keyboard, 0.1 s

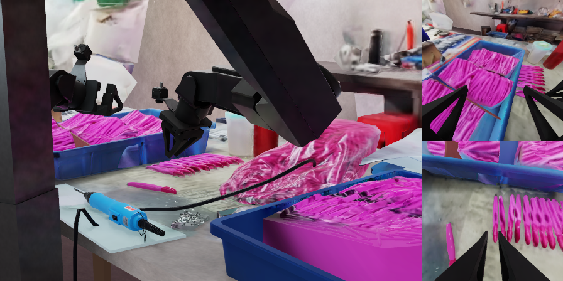R -82 287 1241, -36 88 31, 66 1 75, 19. L -245 194 1294, 39 36 84, 91 0 -42, 99. Camera 342, 0 21 98, 100 0 0

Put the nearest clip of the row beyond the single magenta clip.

R> f2 w1 x1
